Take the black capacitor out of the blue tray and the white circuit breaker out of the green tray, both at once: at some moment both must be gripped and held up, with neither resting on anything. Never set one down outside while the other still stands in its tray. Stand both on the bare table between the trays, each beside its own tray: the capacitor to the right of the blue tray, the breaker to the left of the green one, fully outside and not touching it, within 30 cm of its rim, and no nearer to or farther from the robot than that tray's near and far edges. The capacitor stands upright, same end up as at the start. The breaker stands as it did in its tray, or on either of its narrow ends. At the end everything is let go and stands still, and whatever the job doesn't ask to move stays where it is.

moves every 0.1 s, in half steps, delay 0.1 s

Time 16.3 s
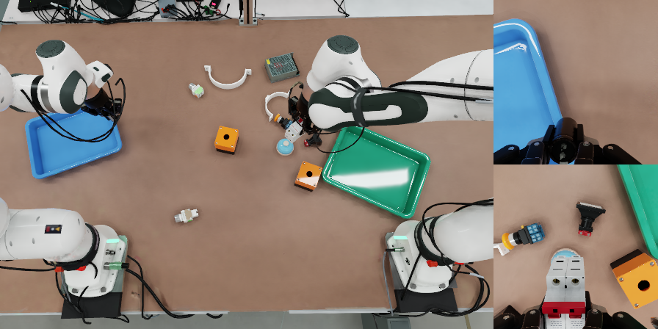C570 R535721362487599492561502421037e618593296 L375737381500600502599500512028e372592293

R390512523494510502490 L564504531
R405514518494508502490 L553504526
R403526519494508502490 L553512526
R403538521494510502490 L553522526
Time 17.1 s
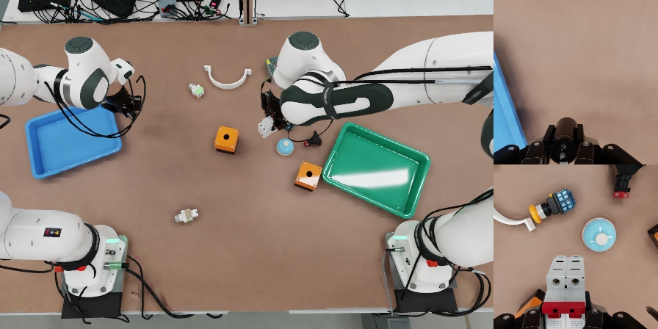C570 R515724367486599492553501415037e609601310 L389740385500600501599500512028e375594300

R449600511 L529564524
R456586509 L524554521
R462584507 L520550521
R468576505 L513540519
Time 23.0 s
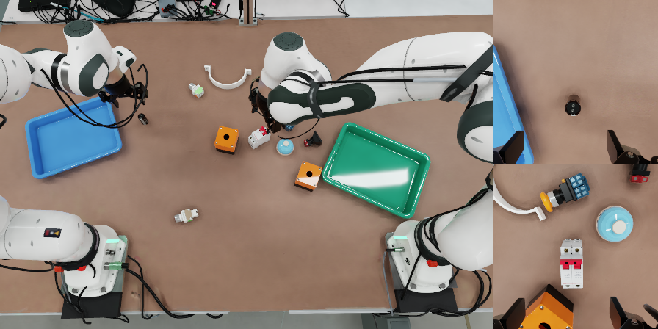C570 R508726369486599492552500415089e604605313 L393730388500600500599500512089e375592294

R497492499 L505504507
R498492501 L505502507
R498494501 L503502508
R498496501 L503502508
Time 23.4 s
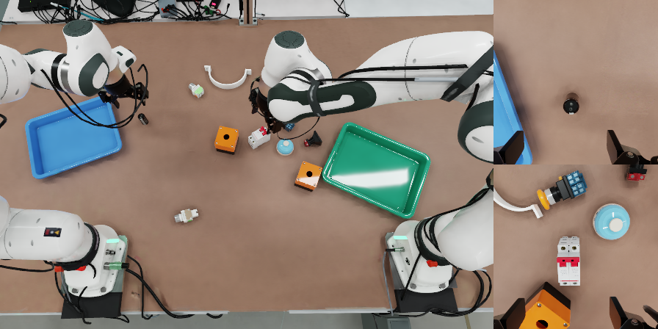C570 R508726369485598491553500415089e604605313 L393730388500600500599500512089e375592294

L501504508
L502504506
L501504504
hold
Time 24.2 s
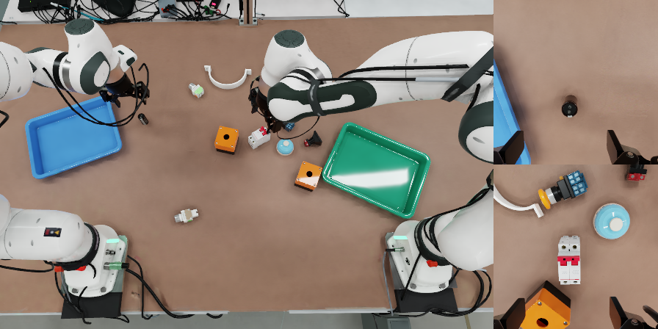C570 R508725369485598491553500415089e605604313 L394730389501600499599500512089e375593296

hold
hold
hold
hold
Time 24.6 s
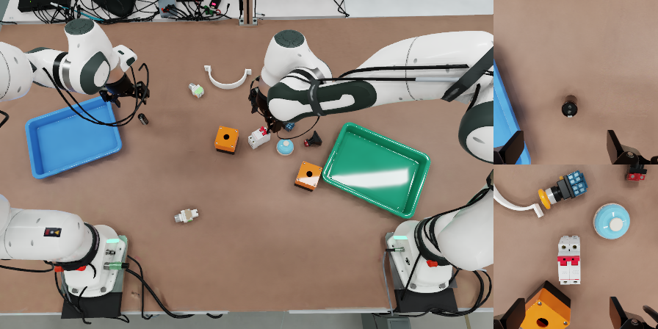C570 R508725369485598491553500415089e605604313 L394730389501600499599500512089e375593296

hold
hold
hold
hold
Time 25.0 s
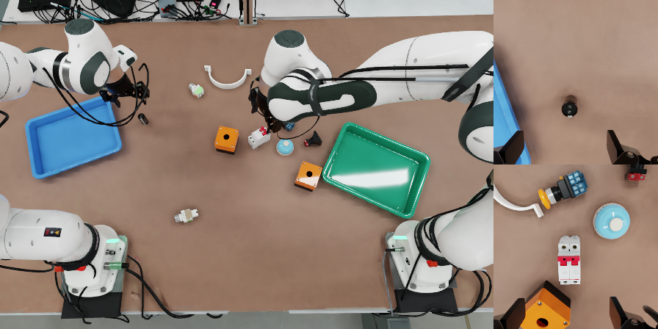C570 R508725368485598491553500415089e605604313 L394730389501600499599500512089e375593296

hold
hold
hold
hold
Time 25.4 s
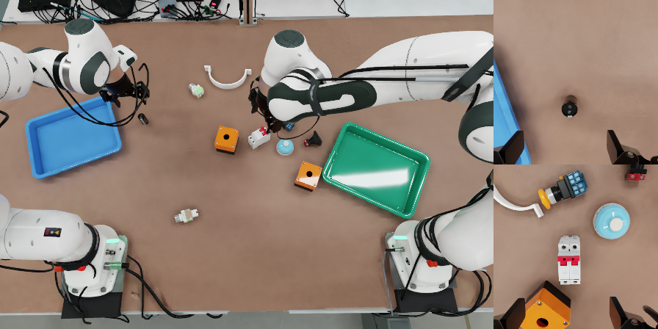C570 R508725368485598491553500415089e605604313 L394730389501600499599500512089e375593296

done
